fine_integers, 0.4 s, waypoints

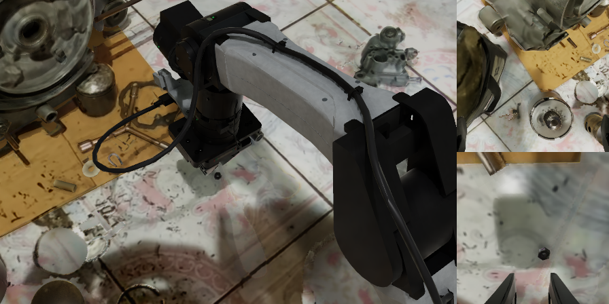R 374 -46 50, -1 0 -100, 54 -84 -1, 25. L 275 316 299, 44 -4 -90, -2 -100 3, 98. Camera -9 -5 714, 51 -8 -85, -4 -100 7
37374,-4649,5001,-30089,-8885,91,2498,27522,31571,29933,30291,-156,6947,9812

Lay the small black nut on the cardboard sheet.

37301,-6059,1184,-30075,-9015,227,2421,27523,31562,29959,30283,-157,6964,9820
